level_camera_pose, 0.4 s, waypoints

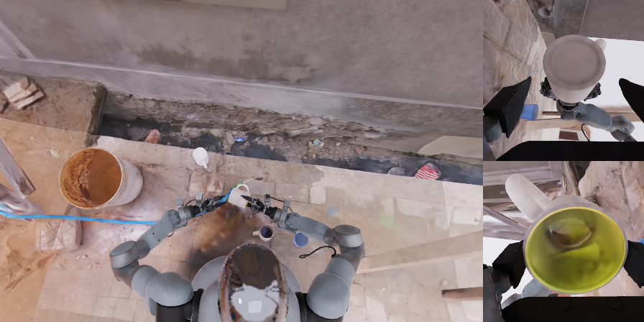R -2 1356 375, -91 1 42, -2 100 -7, 81. L -90 1355 372, 93 7 36, 5 -100 8, 91. Camera 1609, 0 92 40, 100 0 0
R500839344409501542498600493081 L478839343593507536505400508091

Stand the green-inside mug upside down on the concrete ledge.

R499838344409500541497600493039 L478838343593507537504400508092
